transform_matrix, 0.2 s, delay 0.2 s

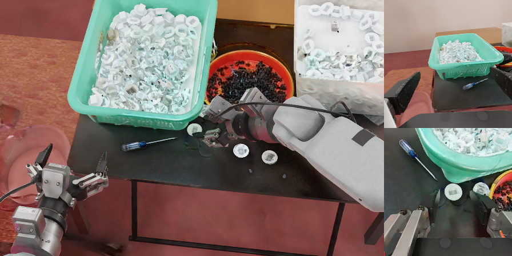R 690 -22 25, 41 58 -71, 88 -47 12, 50. L 546 211 170, 96 -14 -25, -14 -99 0, 100. Camera 12 -14 1095, 53 1 -85, 2 -100 0
right matrix: 0.258 0.875 0.409 0.690 0.670 -0.467 0.577 -0.022 0.696 0.125 -0.707 0.025; gripper: 0.050
left matrix: 0.249 -0.143 0.958 0.546 -0.038 -0.990 -0.138 0.211 0.968 -0.002 -0.252 0.170; gripper: 0.100

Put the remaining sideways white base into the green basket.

right matrix: 0.268 0.874 0.406 0.692 0.663 -0.473 0.580 -0.021 0.699 0.114 -0.706 0.024
